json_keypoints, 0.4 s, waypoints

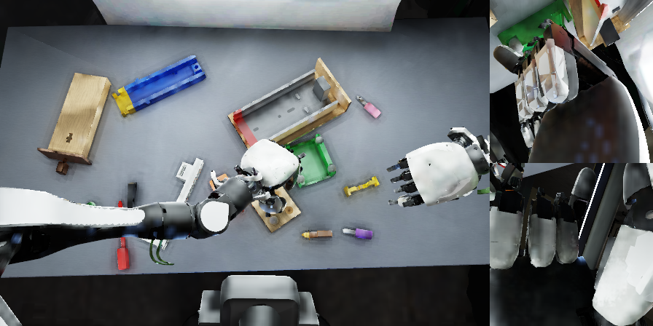R 314 -296 130, -49 -4 -87, 11 -99 -1, 33, tips 39 101 69, 40 44 76, 25 72 4, 39 72 -9, 55 69 -26. L 342 -60 36, -38 -66 -65, 87 -50 0, 19, tips 31 -91 68, 31 -48 68, 17 -69 6, 32 -69 -7, 46 -70 -20. Camera 155 8 867, 29 2 -96, 0 -100 -2
{"right": {"points": [373.7, -290.9, 234.1, 311.5, -269.5, 130.2, 317.4, -322.5, 129.5], "thumb": [38.5, 101.0, 69.2], "index": [40.2, 43.8, 76.3], "middle": [25.0, 72.3, 4.1], "ring": [39.5, 72.3, -8.6], "little": [54.5, 68.8, -25.6]}, "left": {"points": [388.0, 19.7, 113.3, 359.4, -69.6, 35.9, 325.4, -50.0, 35.8], "thumb": [30.8, -91.3, 67.8], "index": [30.9, -47.9, 68.0], "middle": [17.5, -68.8, 5.9], "ring": [31.6, -69.0, -7.4], "little": [45.9, -69.7, -20.4]}}

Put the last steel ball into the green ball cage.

{"right": {"points": [373.4, -289.2, 234.8, 311.7, -266.4, 130.3, 318.3, -325.1, 130.2], "thumb": [38.5, 100.7, 69.2], "index": [40.2, 44.0, 76.3]}, "left": {"points": [364.3, 26.7, 123.1, 340.1, -64.9, 45.1, 295.9, -38.9, 45.1], "thumb": [30.4, -93.4, 68.5], "index": [31.0, -47.2, 68.3]}}
